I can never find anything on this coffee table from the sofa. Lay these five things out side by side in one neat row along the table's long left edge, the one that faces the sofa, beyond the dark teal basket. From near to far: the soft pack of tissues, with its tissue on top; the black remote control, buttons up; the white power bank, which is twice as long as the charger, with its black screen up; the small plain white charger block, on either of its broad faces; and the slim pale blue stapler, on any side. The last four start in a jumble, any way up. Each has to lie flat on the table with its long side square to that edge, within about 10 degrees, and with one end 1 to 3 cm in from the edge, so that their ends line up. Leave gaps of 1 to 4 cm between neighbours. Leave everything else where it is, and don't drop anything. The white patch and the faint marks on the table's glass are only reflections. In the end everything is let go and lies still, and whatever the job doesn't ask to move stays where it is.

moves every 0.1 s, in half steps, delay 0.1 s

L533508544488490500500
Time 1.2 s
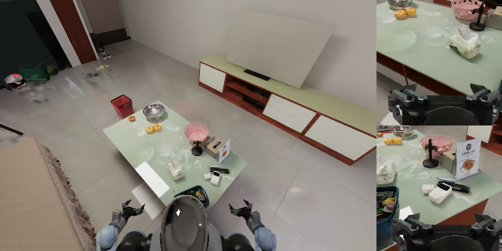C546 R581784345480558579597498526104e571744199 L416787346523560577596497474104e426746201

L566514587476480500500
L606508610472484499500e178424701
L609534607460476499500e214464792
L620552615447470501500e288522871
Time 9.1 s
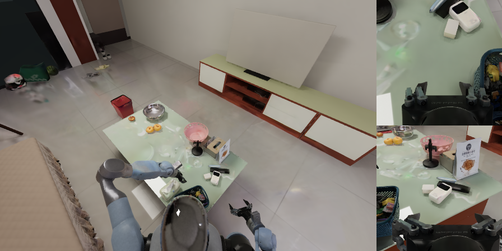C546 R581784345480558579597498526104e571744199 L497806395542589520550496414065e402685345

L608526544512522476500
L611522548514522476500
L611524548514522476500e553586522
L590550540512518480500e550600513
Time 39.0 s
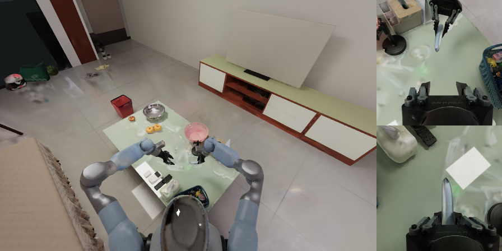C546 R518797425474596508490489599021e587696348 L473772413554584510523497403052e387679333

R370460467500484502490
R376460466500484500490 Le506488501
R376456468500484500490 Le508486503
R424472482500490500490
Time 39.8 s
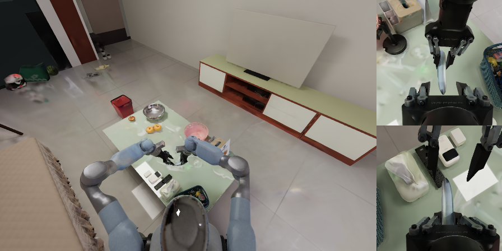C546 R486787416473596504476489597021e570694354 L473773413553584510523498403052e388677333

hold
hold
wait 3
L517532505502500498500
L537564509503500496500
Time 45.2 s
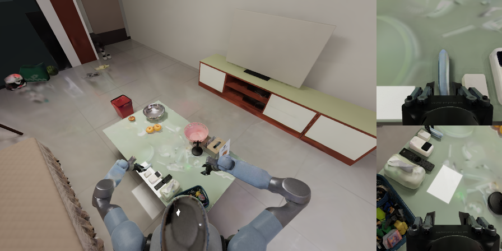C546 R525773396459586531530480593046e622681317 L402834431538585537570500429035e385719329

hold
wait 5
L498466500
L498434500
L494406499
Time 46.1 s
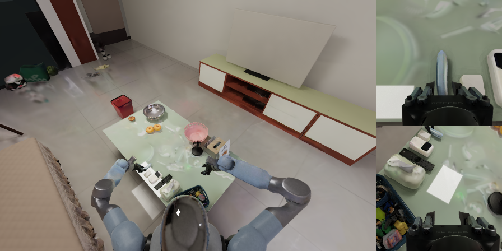C546 R525773396459586531530480593046e622681317 L402831430538585537571499429035e383717328

L497404493
L485400481
L476398473e450458438
L466396463e450464428
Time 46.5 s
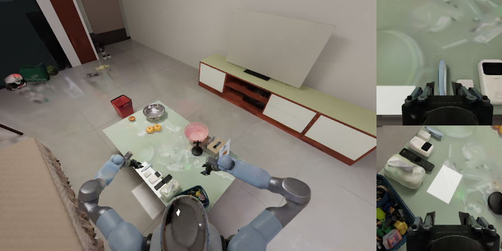C546 R525773396459586531530480593046e622681317 L399813428537585537571500429035e375706320

L468394464
L483432481
L499474496
L508498499
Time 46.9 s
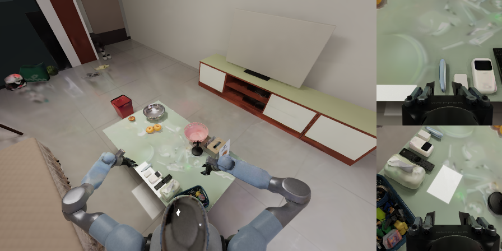C546 R525773396459586531530480593046e622681317 L393797422537585537571500429035e368700310

hold
hold
hold
hold
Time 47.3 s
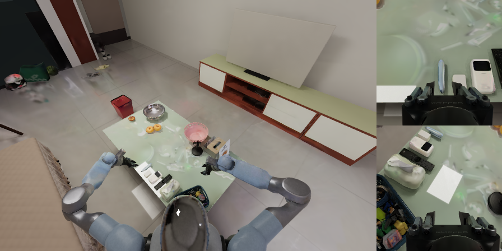C546 R525773396459586531530480593046e622681317 L394797422538585537571500429035e368700310

hold
hold
hold
hold
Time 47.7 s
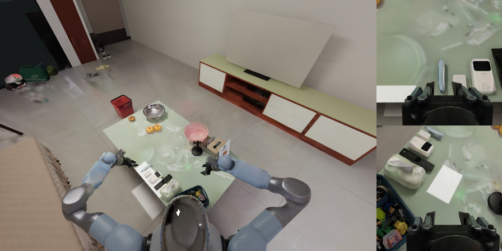C546 R525773396459586531530480593046e622681317 L394797422538585537570500429035e368700310

hold
hold
hold
hold
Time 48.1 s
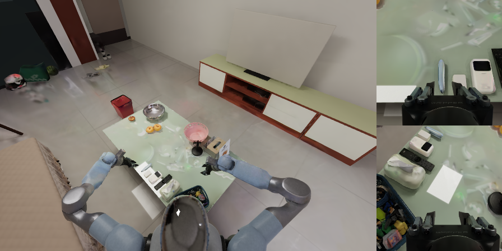C546 R525773396459586531530480593046e622681317 L394797422538585537570500429035e368700310

hold
hold
hold
hold
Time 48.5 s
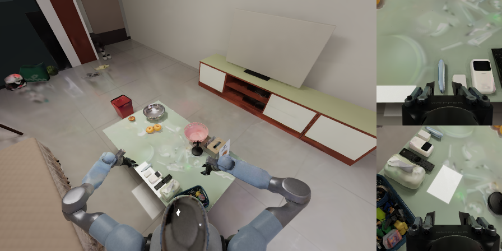C546 R525773396459586531530480593046e622681317 L394797422538585537570500429035e368700310

done
